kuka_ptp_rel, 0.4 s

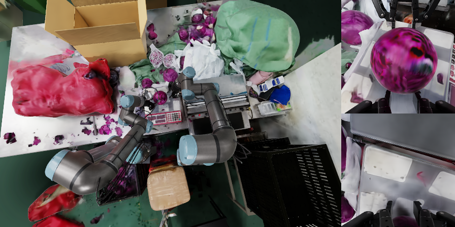R joints 93 -81 111 -112 -66 -113, 462 17 152, -14 40 -90, -91 -41 -4, 40. L joints 66 -103 142 -154 -104 -145, 399 145 152, 27 -39 -88, -88 -47 -6, 40. Camera 72 -4 1198, 22 1 -98, 2 -100 -1

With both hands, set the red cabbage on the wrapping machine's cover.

R: PTP_REL {A1 0.02, A2 0.08, A3 0.01, A4 -0.09, A5 0.00, A6 0.03}
R: GRIP(39.9)
L: PTP_REL {A1 0.07, A2 -0.05, A3 0.01, A4 0.06, A5 -0.02, A6 0.06}
L: GRIP(39.7)
